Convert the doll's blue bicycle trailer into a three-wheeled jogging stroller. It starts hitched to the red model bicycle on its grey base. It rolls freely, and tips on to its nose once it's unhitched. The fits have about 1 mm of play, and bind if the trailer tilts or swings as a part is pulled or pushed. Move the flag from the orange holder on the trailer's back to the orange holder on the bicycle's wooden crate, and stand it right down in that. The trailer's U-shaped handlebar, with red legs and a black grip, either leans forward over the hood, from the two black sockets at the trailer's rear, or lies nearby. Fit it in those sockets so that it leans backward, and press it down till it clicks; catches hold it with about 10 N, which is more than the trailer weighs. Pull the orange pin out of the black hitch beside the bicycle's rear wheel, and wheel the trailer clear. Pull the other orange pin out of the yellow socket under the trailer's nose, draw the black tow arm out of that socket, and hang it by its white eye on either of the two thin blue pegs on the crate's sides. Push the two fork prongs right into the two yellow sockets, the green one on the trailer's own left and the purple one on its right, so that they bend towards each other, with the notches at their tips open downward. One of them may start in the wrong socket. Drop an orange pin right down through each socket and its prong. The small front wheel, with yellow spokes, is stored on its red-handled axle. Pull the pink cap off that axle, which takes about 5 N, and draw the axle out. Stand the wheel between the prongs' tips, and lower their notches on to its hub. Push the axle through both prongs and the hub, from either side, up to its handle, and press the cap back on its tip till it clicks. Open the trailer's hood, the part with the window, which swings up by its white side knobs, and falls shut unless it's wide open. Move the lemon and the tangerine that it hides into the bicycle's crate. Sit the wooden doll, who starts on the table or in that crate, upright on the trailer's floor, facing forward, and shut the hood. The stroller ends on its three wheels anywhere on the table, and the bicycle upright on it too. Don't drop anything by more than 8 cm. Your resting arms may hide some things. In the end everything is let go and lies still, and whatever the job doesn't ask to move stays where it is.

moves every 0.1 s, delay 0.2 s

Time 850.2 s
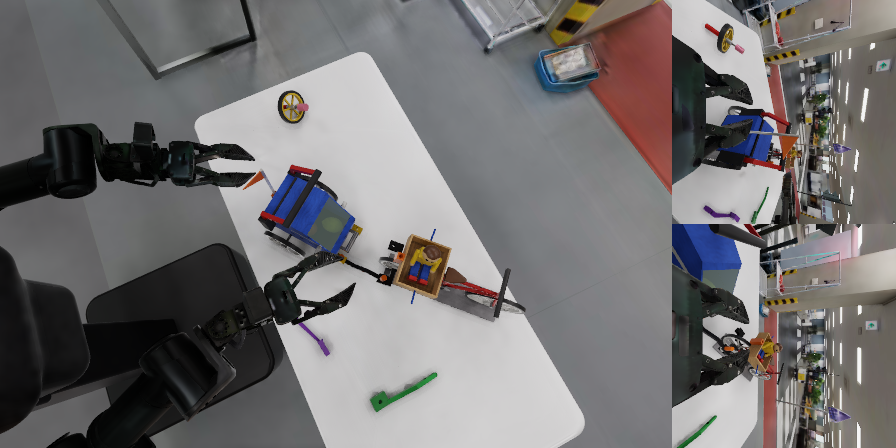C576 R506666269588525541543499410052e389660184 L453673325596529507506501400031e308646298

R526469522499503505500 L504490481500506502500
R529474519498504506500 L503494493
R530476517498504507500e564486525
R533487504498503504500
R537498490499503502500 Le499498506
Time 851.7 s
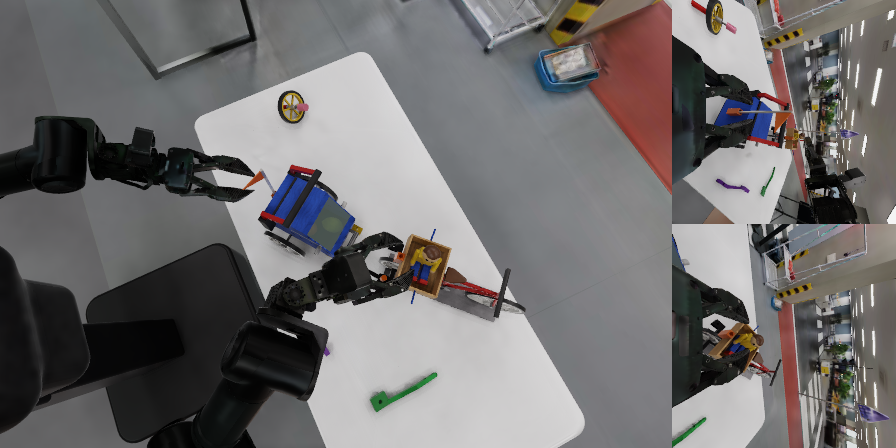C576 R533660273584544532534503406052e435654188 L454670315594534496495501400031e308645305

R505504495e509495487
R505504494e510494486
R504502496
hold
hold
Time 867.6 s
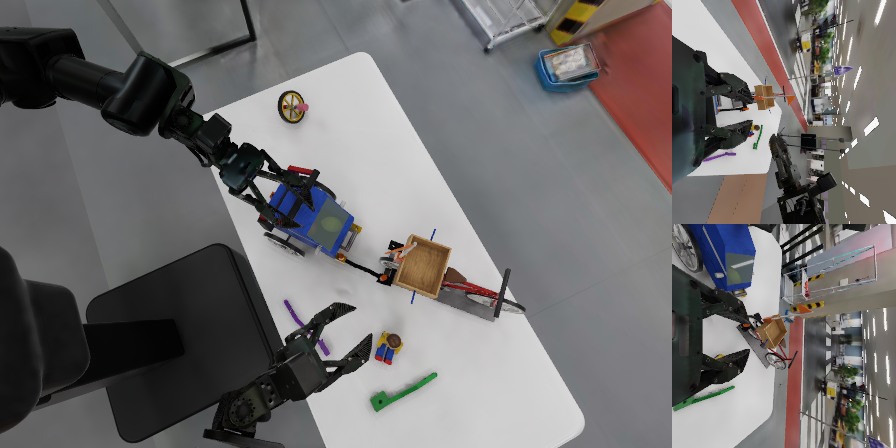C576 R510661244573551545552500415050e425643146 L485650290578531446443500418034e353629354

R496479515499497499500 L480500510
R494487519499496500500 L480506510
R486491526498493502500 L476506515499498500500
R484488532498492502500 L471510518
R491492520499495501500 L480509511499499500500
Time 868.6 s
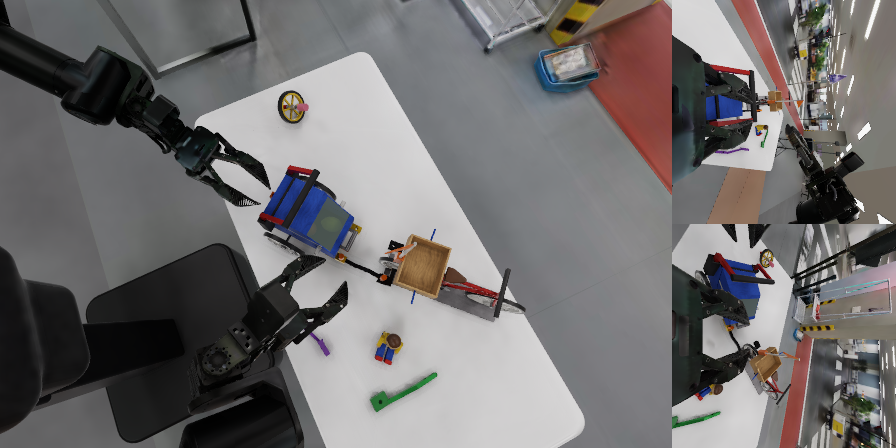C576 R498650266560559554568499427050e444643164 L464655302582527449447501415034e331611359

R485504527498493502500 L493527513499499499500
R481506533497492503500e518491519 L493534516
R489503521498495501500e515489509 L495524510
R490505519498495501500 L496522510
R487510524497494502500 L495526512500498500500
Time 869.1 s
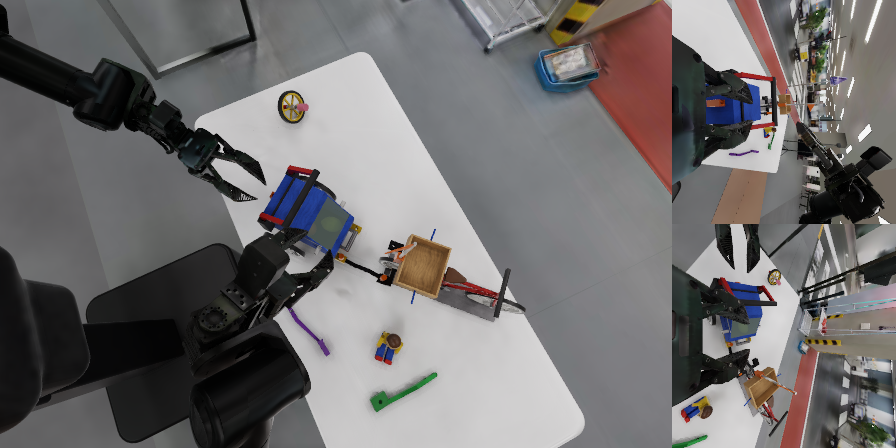C576 R490651280549564559577500436050e451641175 L459668309583527451449500414034e329614357

R483510529497493503500 L494532514
R489506519498495502500 L496522509e496517490
R492506515499496501500e508493507 L498518508e497516490
R492507515499496501500e508493506 L498516509499499499500
R493507513498496501500 L498516509
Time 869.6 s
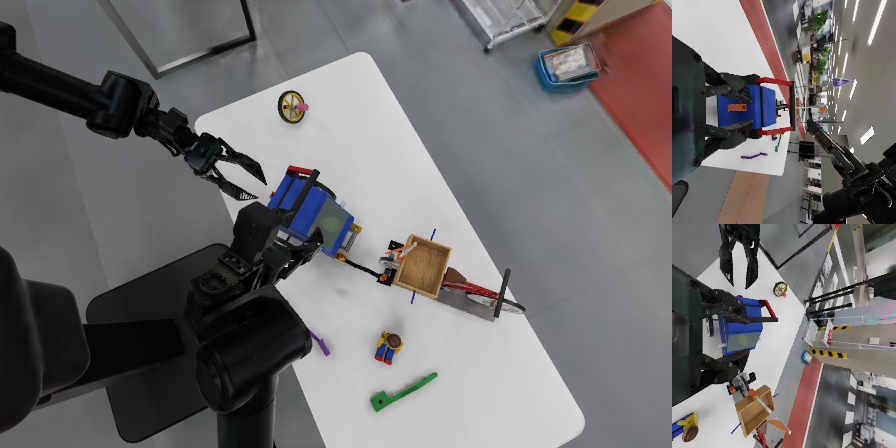C576 R483655291541567561583500444050e455639183 L457680314583527452450500414034e327621354

R494505511498497501500 L498514507
R495504509 L499510505
R496503508499498500500 L500507505
R497503506 L500506504
R498502506500499501500 L500506504500499499500
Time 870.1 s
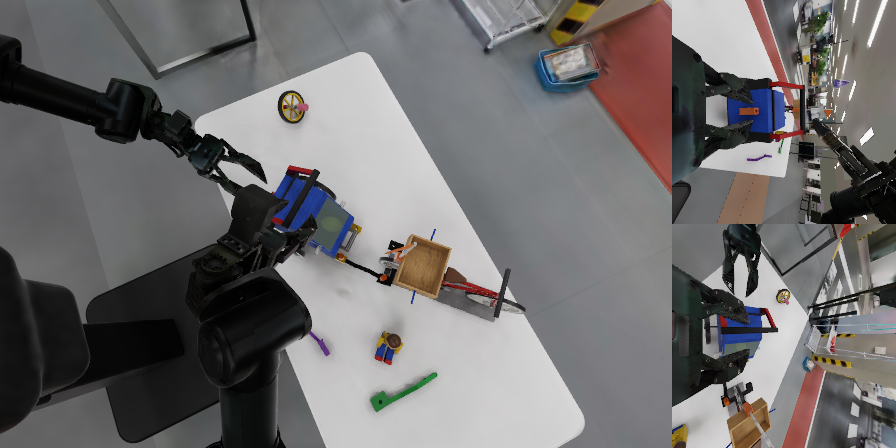C576 R480657297537569562586500449050e457637187 L455686317584526452450500413034e327626351

R497503506499499501500e504495502 L500506503
R498503506499499500500e505495502 L499507503
R499502503 L500504502
L501501502
hold
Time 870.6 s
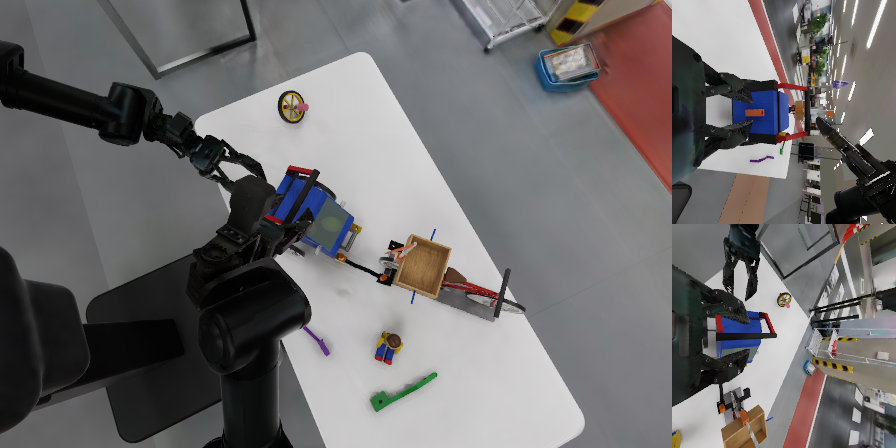C576 R478658300534570562587501451050e458636189 L455690318584526453451500413034e327628349

hold
hold
R502506504500499500485 L506501497
R504511508500499500485 L510503493500499500500
R503512508499499501488 L510504492
R500507505499499501495 L507501495
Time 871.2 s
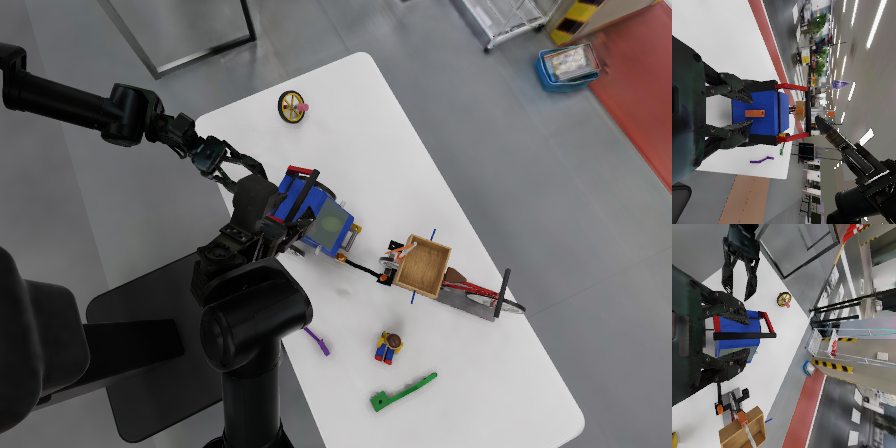C576 R479660301535570563587500451044e458636189 L456690318584526453451500413034e328629349

R501505504 L506500497
R501505504 L506501497500499500500
R501506504 L506502496
R501506505 L505502496
R500506505 L506501496
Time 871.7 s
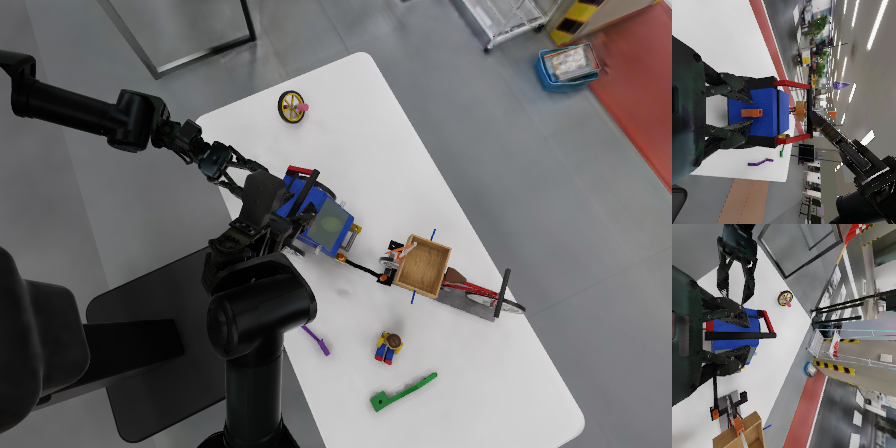C576 R480663304534571562588500452036e458636191 L459691316585526454452500412034e329632347

R500506505 L506502497499499500500
R500504503 L504502498
R499502501e503497499
Re503497498
hold
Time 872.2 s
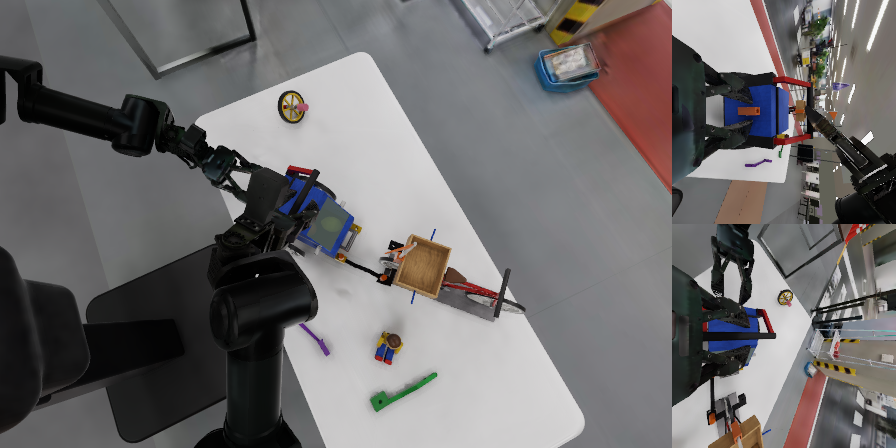C576 R481666306533571562588501452036e458637192 L462692313585525454452499412034e331634346

hold
hold
R500500500500499500463 L500500500500500501466
R500499500500499500463 L500500500500500500466
R501499500500500500473 L500498500500500500476
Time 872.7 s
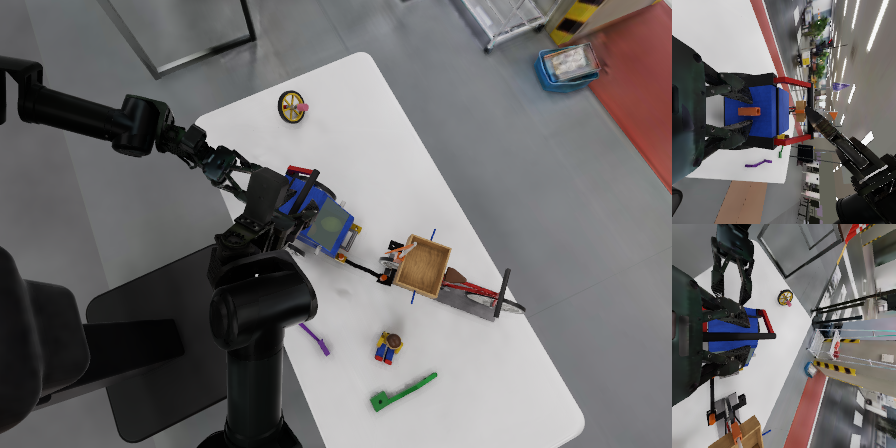C576 R481666306533571562588500452036e459636191 L462692314585525454453499412034e331634346

R501500500500500500486 L500498500500500500485
R501500500500500500485 L500498500500500500485
R501500500500500500485 L500498500500500500485
L500498500
L500498500
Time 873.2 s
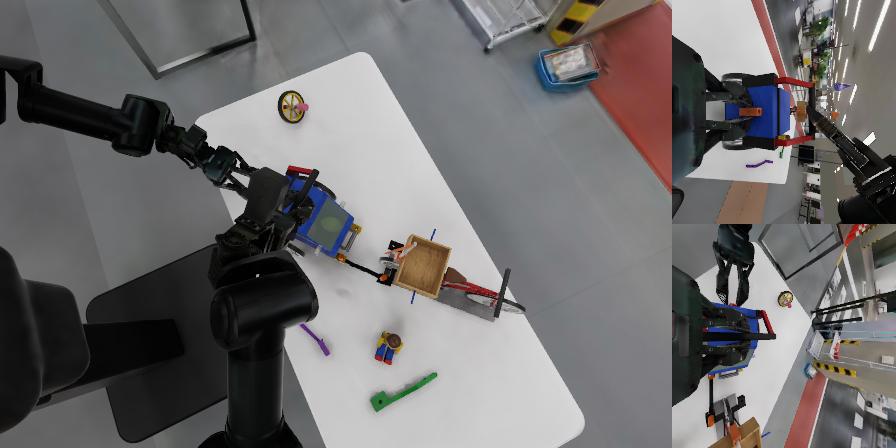C576 R481666306532571563588501453015e459636191 L462693314585527454453499412016e331634346

L500498500
L500498500
L500498499
L500498499
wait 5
R501498499501500502490 L500499500
R501495499502500504490 L500500500
R502492499502501503490 L499501500
R502490500502501502490 L499503501
R501486501 L499505502
R501483501 L498506502
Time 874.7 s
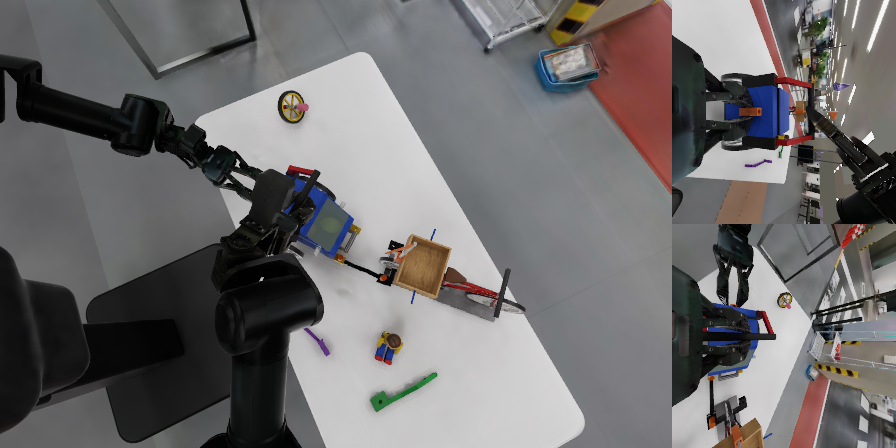C576 R481665305530571564588505453015e459635191 L462692313585526454453499412016e331634346

R501477503500500498490 L498507503
R500479502499499496490 L499505502
R500485503500499497490 L499504502
R500489501 L499504502
R500488501500500499490 L499504502
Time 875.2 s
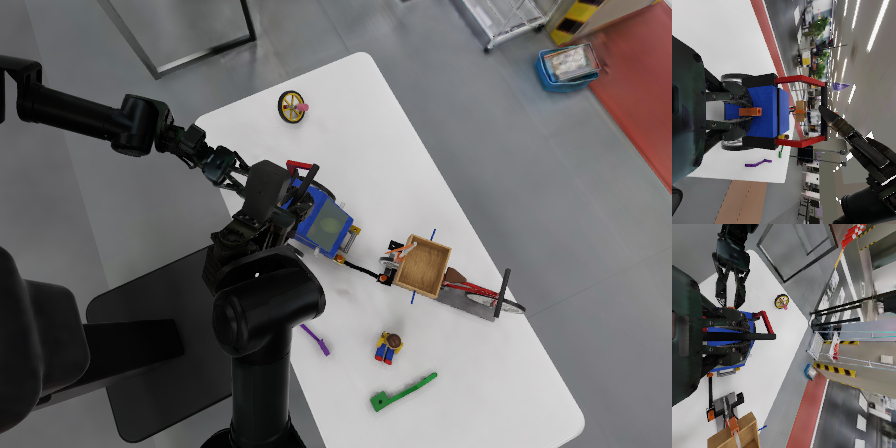C576 R481658306531571563588503453015e461632193 L461692313585526454453499412016e331634346

R500488501 L499504502
R499490502500500499490 L499504502
R498492501 L500503501
R497492502e506491501 L500502501
R497492501e507490500
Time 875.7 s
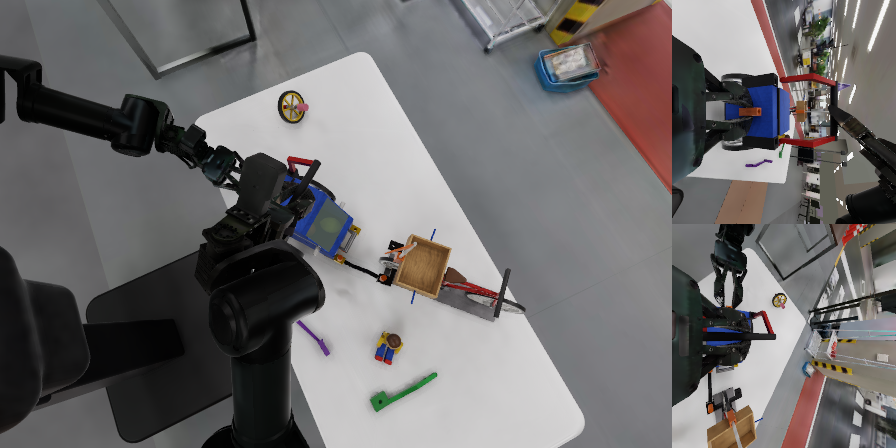C576 R482653306533571563588501452015e463630194 L461692314585526454453499412016e331634346

R499495500
R498498501
R498500501
R498500501
R497500500
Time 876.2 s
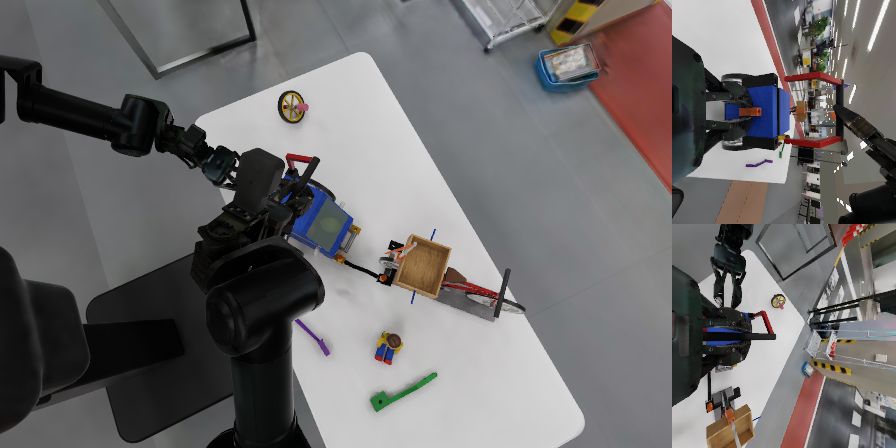C576 R481650306533571563588501453015e465627194 L461693314585526454453499412016e330634346

R497500500
R497500501
R498500501
R498500500
R498500500
R497500501
R497500501
R497500501
R497500501
R497500501
R498500500
R498500500
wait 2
R496496501499493496490 L500501500500500500521
R493492501499485492490 L500501500500500500521
R496489501500484490490 L488492505502502497517
R498489500500486491490 L476482509504503495507
R498491500500490494490e511481489 L477487509504503497500
R498491500500489493490e513476486 L487485500507506494500
R497491499499485490490 L492480496511509490500
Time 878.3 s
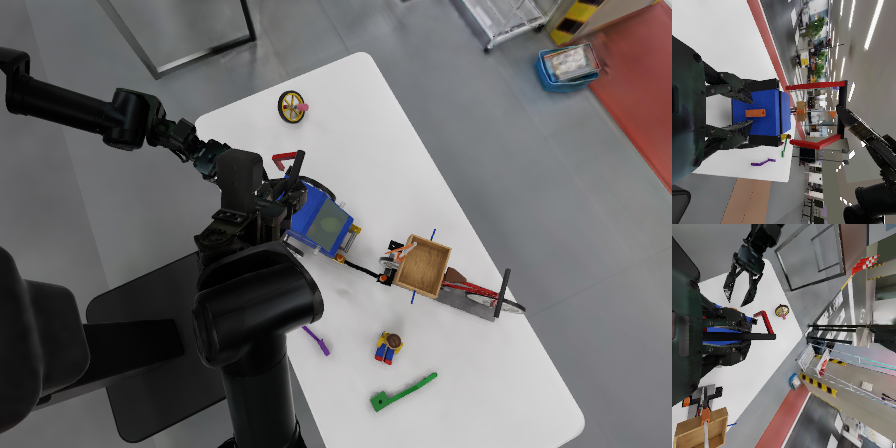C576 R478647307525568569596490475015e468623192 L456691318585526454452503412035e328630348

R494490499499483489490 L494479497513509489500
R495491500500483490490 L495480497513509489500
R494493500500484490490 L495480497513509489500
R494494499499484490490e508474483 L496480498513509488500
R493496499499483490490e507474483 L496479498513510488500
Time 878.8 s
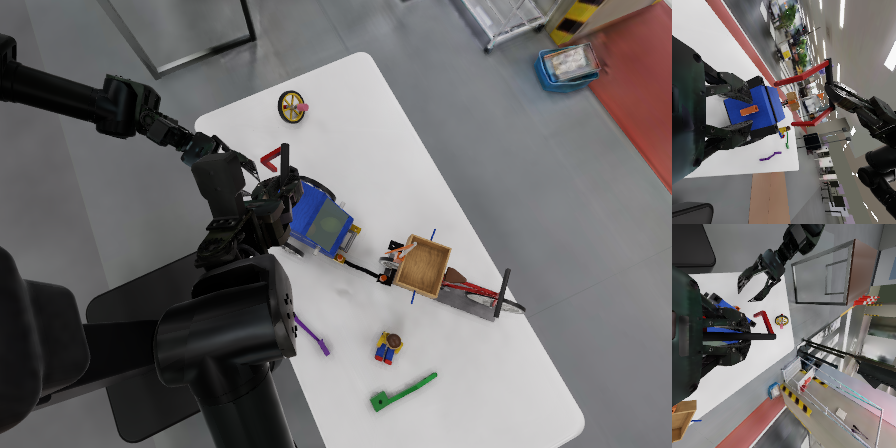C576 R475643308515564575597475502015e472613185 L451684317582523448443529423035e327625351

R496497499499483489490 L497479498513509489500
R494499499499483490490 L497478498513509488500
R494500499499484491490 L496478496513510488500
R495501498499484491490 L497479497513509489500
R495501499499483490490 L497478498513509489500
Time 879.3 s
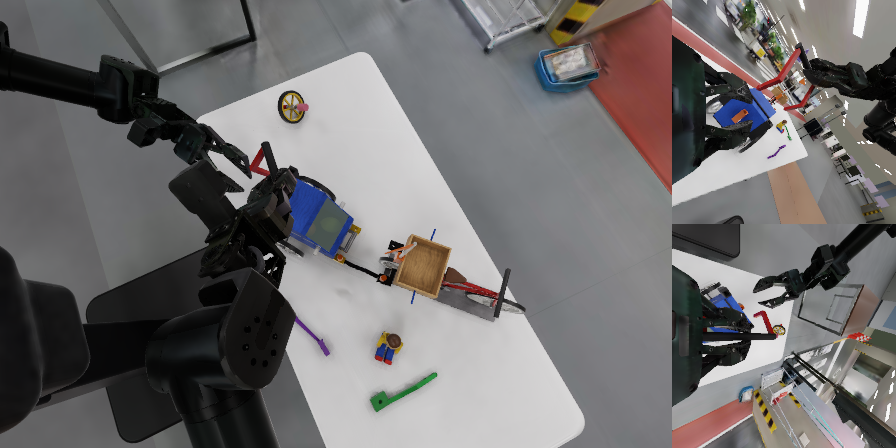C576 R471641308502563578585459532015e475602178 L449675316577521440440556443035e328622353

R497501499499484490490 L496478496514510488500e501496502
R496502499499484491490 L496478496514510488500e501497502
R497502499500484491490 L496479497513509488500
R498502499500484491490 L494479496513510489500
R497502500499484491490 L494479497513510489500
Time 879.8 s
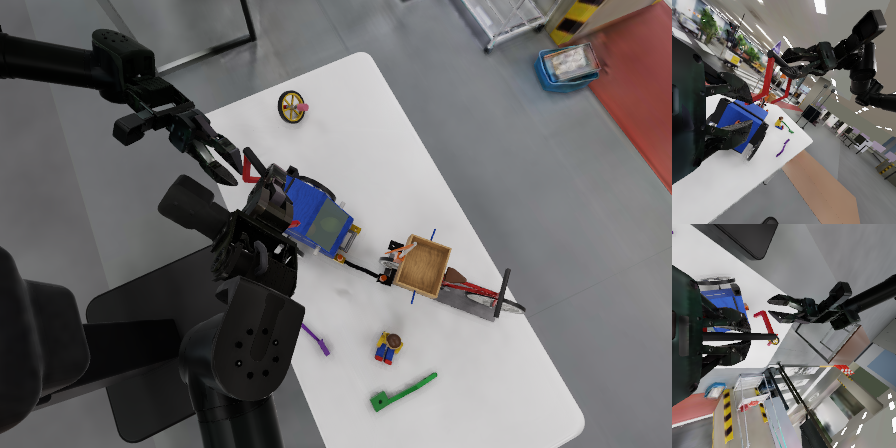C576 R467640308489564576565447554015e475597174 L447668316572523435446577466035e328620355

R497501500499485490490 L495478499513510488500
R496500501500484490490 L494479500513510488500
R496500501500484491490e501502509 L494480503514510489500
R497500501499484491490e501503511 L493481505514510489500
R495500502500484492490 L493480507514510489500
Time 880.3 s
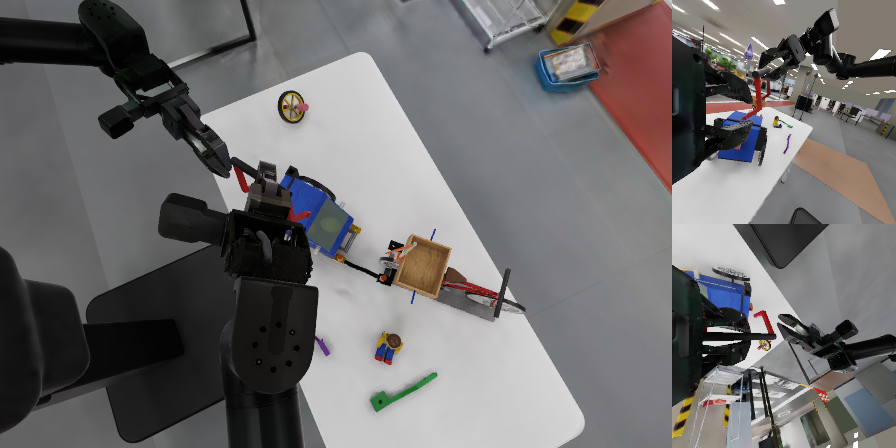C576 R463641308477568570532438571015e476594176 L444659316565526429460592497035e330616357

R496500502500484491490 L492481509514509489500
R497500502500484491490 L492480510514509488500
R497499502500484491490 L492482510513510489500
R498500502500484490490 L493482510513510489500
R497499502500484490490 L496481508514509489500
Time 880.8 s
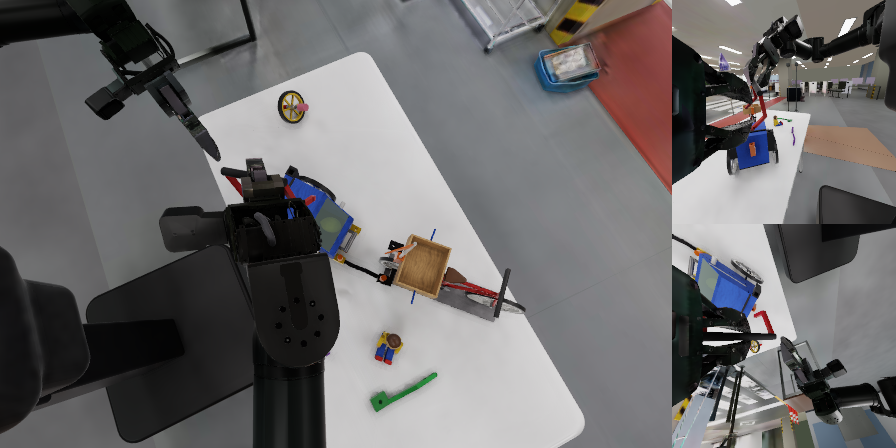C576 R459641308467573560498436576015e477594183 L440651321559532426480595525035e331614358

R496499502499484491490 L499481506514509488500
R500500502500491495490 L501483500514510488500
R503499502 L504483496513510488500e504487506
R503500500 L507484490514510489500e502480508
L507490486516510491500
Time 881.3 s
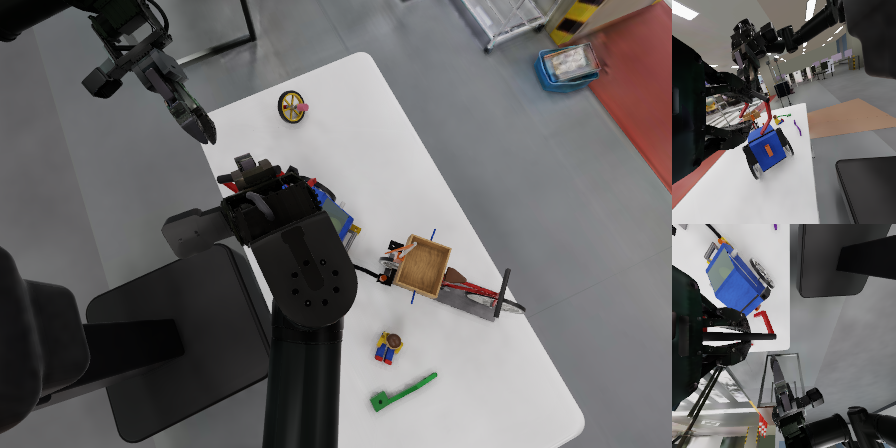C576 R457641309464577552472438573015e477592192 L439644325555538426504588548035e335615359

L510492482513510491500
L512491482511508491500e508490505
L510493483509507493500e505486506
L501500490506505498500
L501500492505504498500
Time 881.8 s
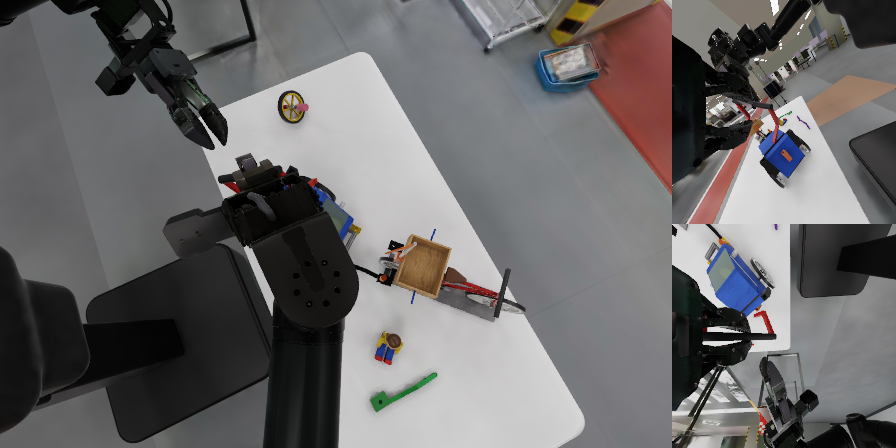C576 R457641309464577552472438573015e477592192 L446638319552545427525573563035e338610362

L503499492506504497500
L503498490505504497500
L503499492504503497500e503495502
L503499493504503498500e502494502
L501501493505503498500
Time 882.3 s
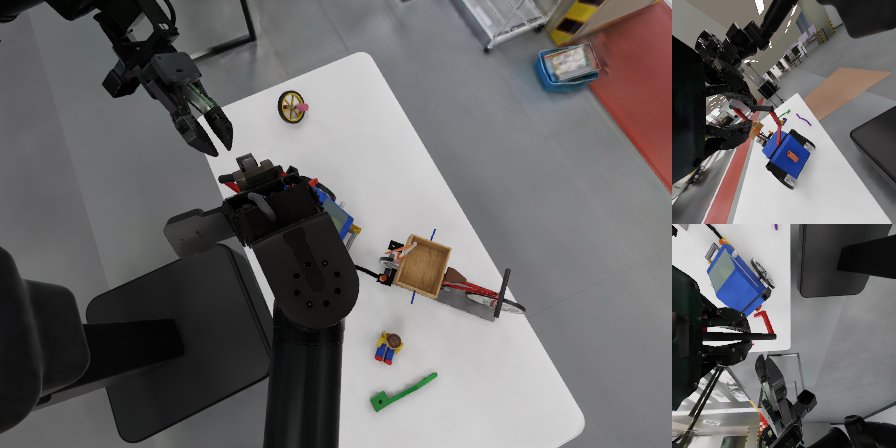C576 R457641309464577552472438573015e477592192 L448637316551547428532567567035e341609363

L502500493505503498500
L500500494504503499500
L499501497502502499500
L498501498
L497502498
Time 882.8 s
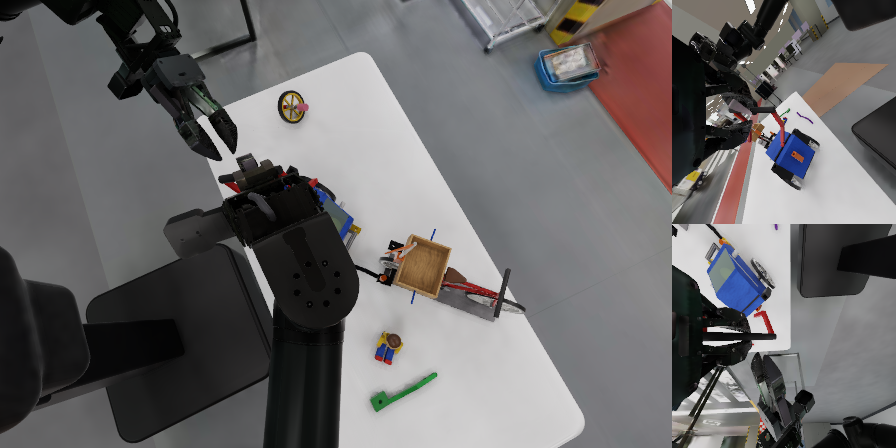C576 R457641309464577552472438573015e477592192 L450637314551549429537562569035e343608363

L497502498
L497502497
L497502498
L497502498
L497502498
L497502498
L497502498
L497501498
L497501498
L498502500
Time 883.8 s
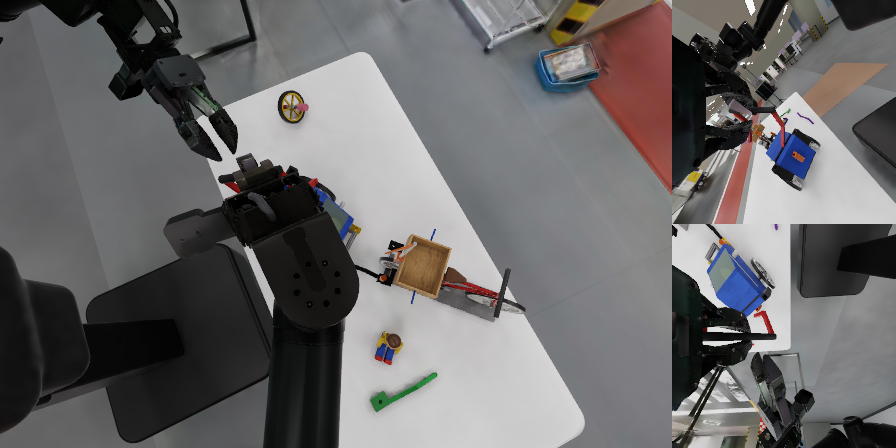C576 R457641309464577552472438573015e477592192 L450637314551549429538562569035e342609363

L498501500
L498501500
L498501499
L498501499
L498501500
L498501500
L498501499
L498502499
L498502499
L498501500
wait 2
L503505493
L507509487501500501500
L508508483
L507506486
L506505489501500500500
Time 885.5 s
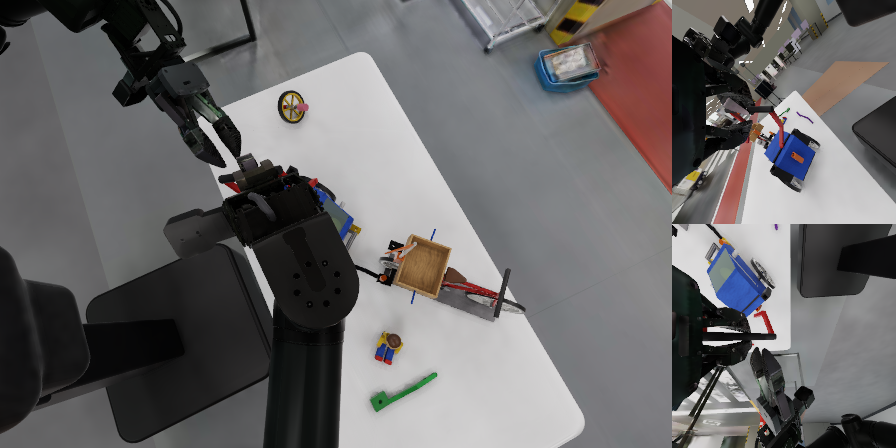C576 R457641309464577552472438573015e477592192 L452639312551550430537562570035e344610363

L503503493
L502502493
L503503493
L503503492
L503503492
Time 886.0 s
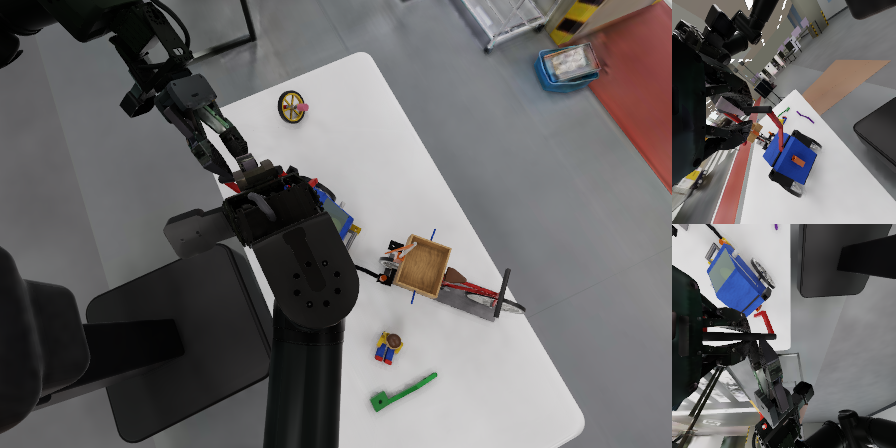C576 R457641309464577552472438573015e477592192 L455641307551550430536561570035e347614362

L503503492
L502503493
L500501496
L500500498
hold
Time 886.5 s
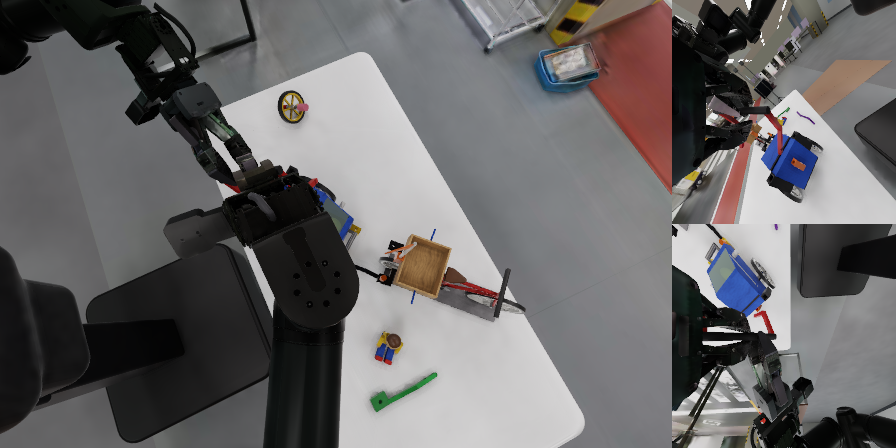C576 R457641309464577552472438573015e477592192 L456643305551550430536561570035e349616362

hold
hold
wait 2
L499500499500500500465
L499500499500500500465
L499500500500500500475
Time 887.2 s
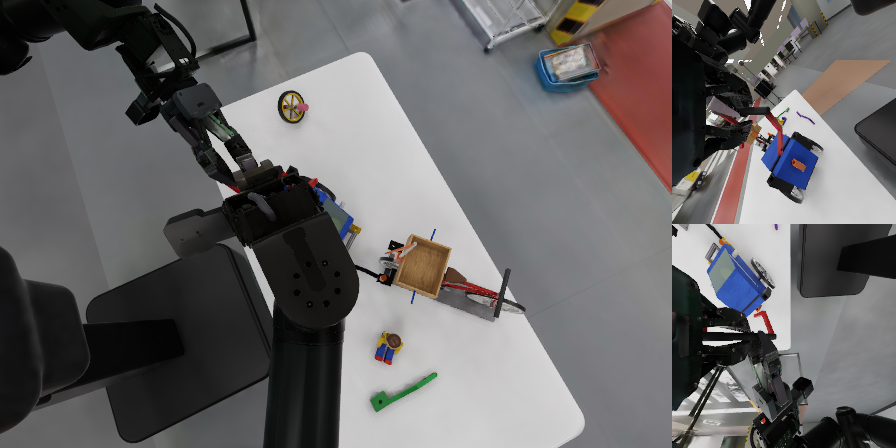C576 R457641309464577552472438573015e477592192 L456642304551550430536561570031e349616362

L499498498499500500485
L499498498499500500485
L499498498499500500485
L499498498
L499498498
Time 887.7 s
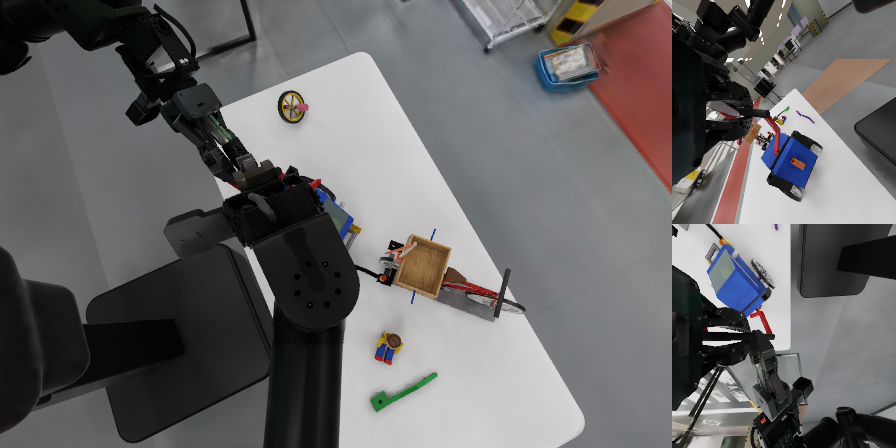C576 R458641308464577552472438573015e477592192 L456643305551551431536561571016e349616362

L499498498
L499498498
L499498498
L499498498
L499499498
L500499498
R500500500500500499521
R500500500500500499521
R500500500500500500518
R500500499500500500508 L502502503
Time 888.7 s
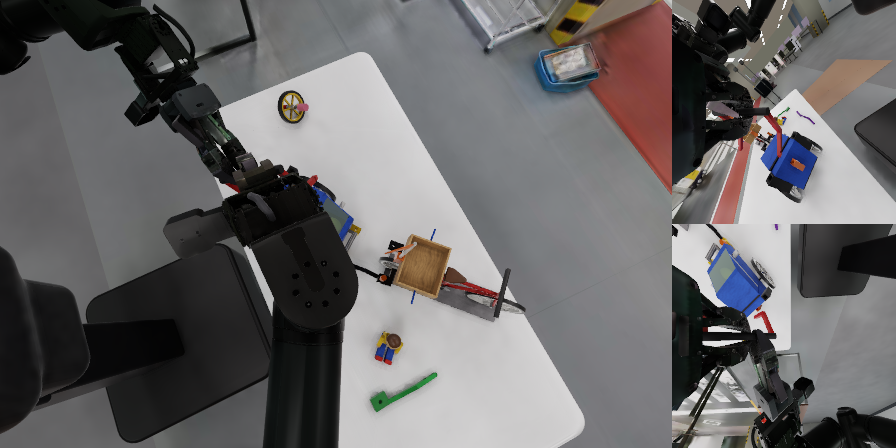C576 R457641309464577552472438573022e477592192 L456642304551550430536562570015e349616362

L501502503
L501501502
L501501502
L501501502
R505489491500500501500 L501502502
R510477483500500502500 L500502502
R513474485 L500501502
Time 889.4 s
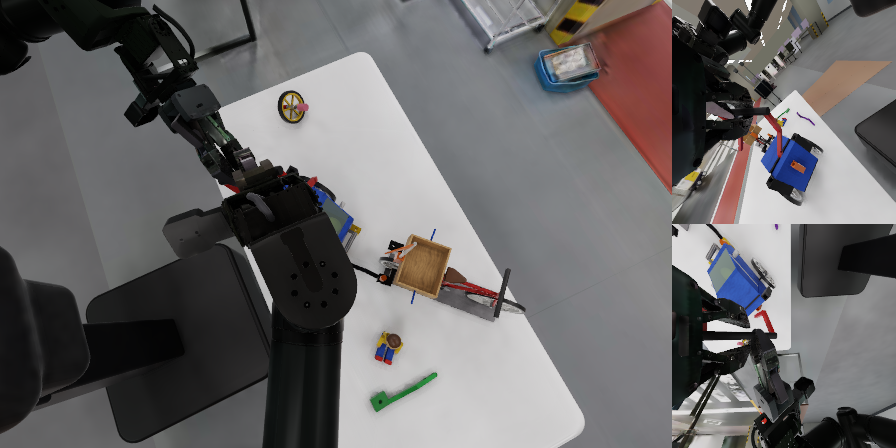C576 R458641308464577552472438573034e477591191 L456642303551550430536562570015e349616362

R510482488501502508500 L500501502
R508487489502504516500 L500501502
R509496491502506518500 L499501504495494500490
R506500493502506518500 L498501506489489500490
R503501494502505518500 L494505507487487502490
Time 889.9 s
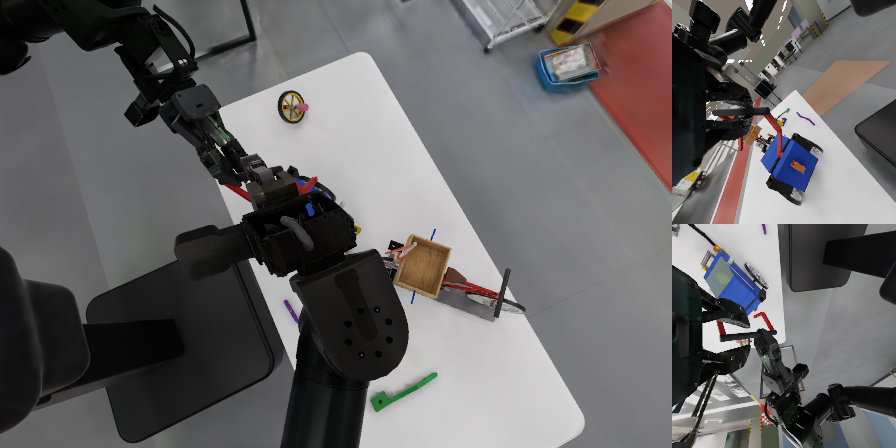C576 R461631302456571555482433572034e477590185 L456642304551550430536562570015e349616361

R504502495502505518500 L493506505486487502490
R504502495502506518500 L493507506486487502490
R504502495502506518500 L492507505486487502490
R504502495502505518500e494523494 L493505505486487502490
R504502495502505518500e494524494 L493504505485487501490
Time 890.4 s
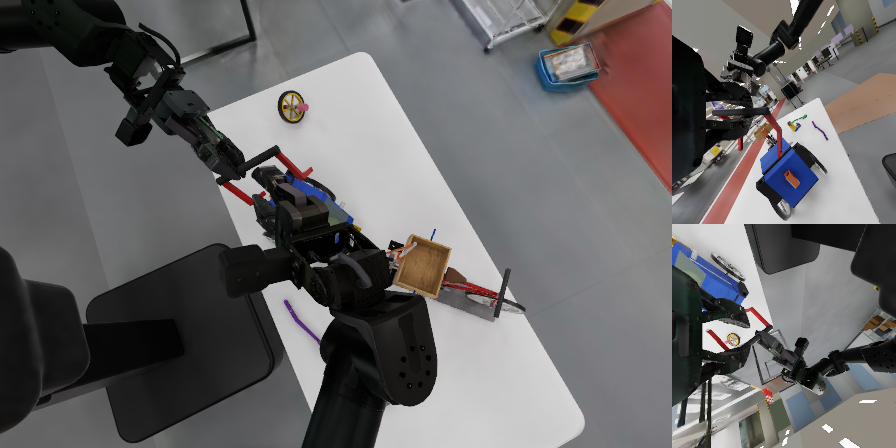C576 R463630299440550563515430569034e476599181 L456641307568532434521578558015e332616357

R503501495502505519500 L494503505486487501490
R503502494502505519500 L495503505486487501490
R504503494502506518500 L495503505486487501490
R504503494501506518500 L495504505485487501490
R503502493501506518500 L495506504485487501490
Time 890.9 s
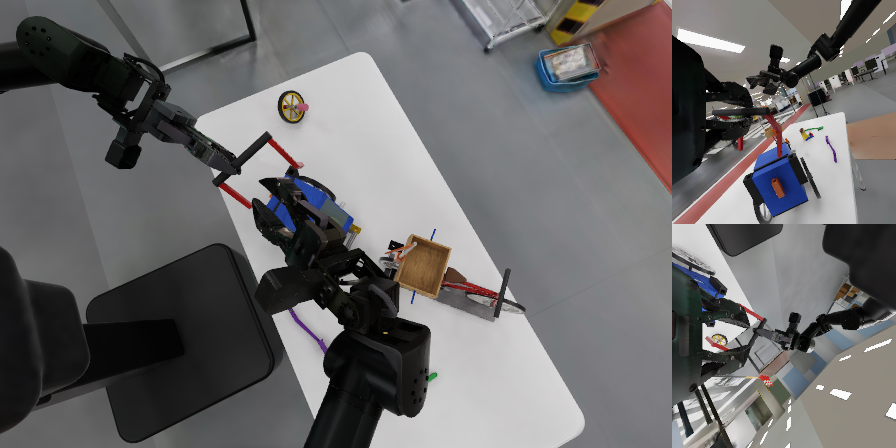C576 R465629296434525571544437564034e473609178 L454641310582516445508592540015e318627344

R502502494501505518500 L495509504486487501490
R502502494500505519500 L494512504486487501490
R502503494500505518500 L494514504485487501490
R503503493500506518500 L494516503485487501490
R503503493500506518500 L495516502485487501490
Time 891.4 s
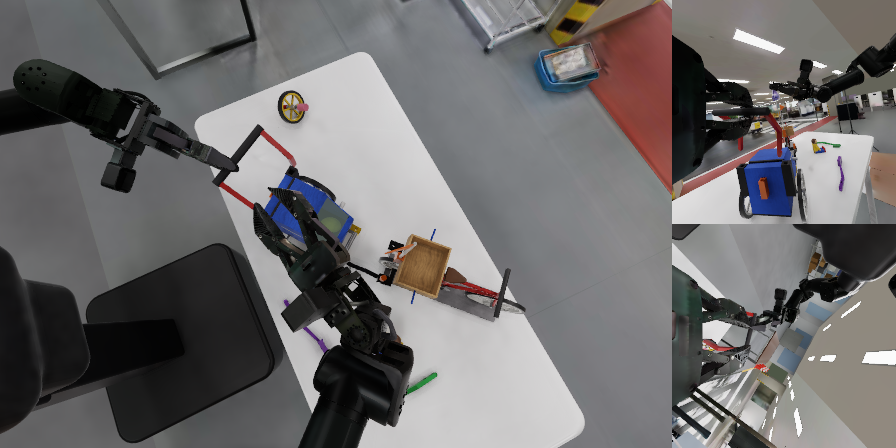C576 R467629294437502578568454557034e469615172 L452644313593505464501599515015e309636327

R502503493500505518500 L496510500491493501490
R502502493499505519500 L498504498
R502502493499506519500
R502502493499506518500e487511483
R501503493499505518500e487510484
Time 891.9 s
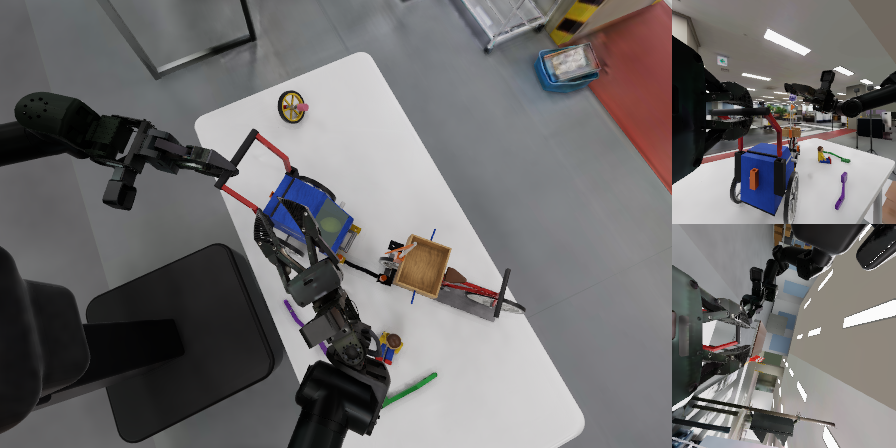C576 R470628291449482584585480548034e465620166 L450649314597501477499600499015e305639314

R503500493500506518500
R503502493499506518500
R502503493498505518500
R502505493498505518500
R502506493499505518500
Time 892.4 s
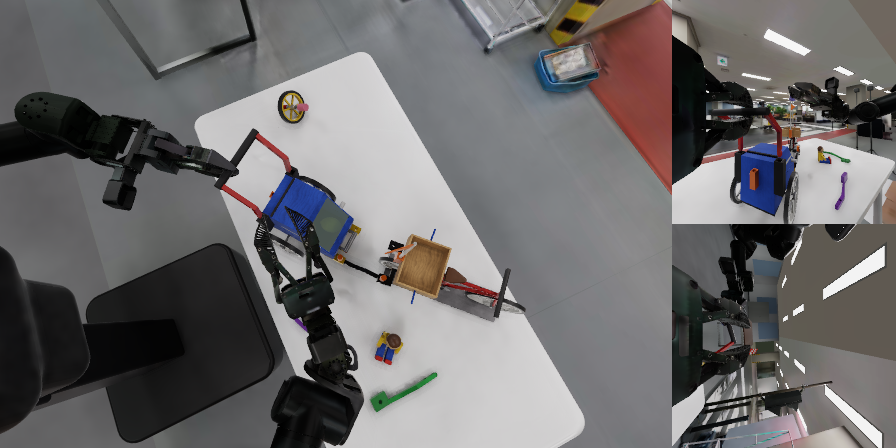C576 R473629288467470589592510538034e460623158 L450649314597501477499600499015e305639314

R501509493499505518500
R502510493498506518500
R502512493498505518500
R501514493499505519500
R502518494499505519500e486509491
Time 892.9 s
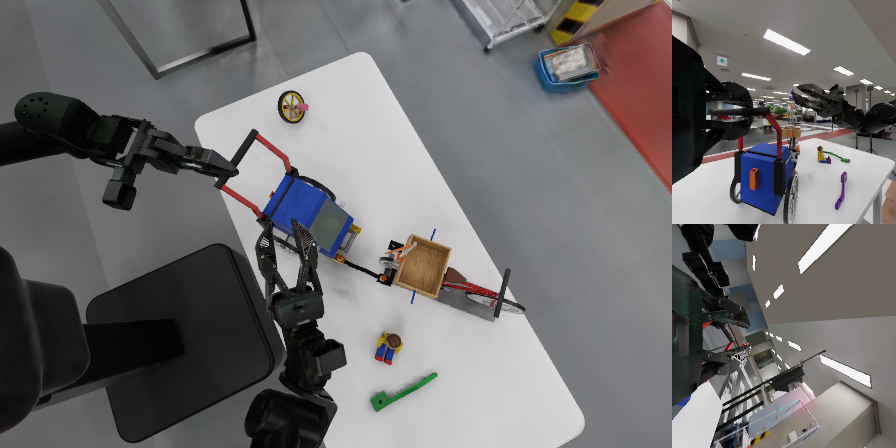C576 R475632284487464592587540528034e455624151 L450649314597501476499600499015e305639314

R501520493498505518500
R503525493498506518500
R502530494499506518500
R502535495498505518500
R501537495498504517500
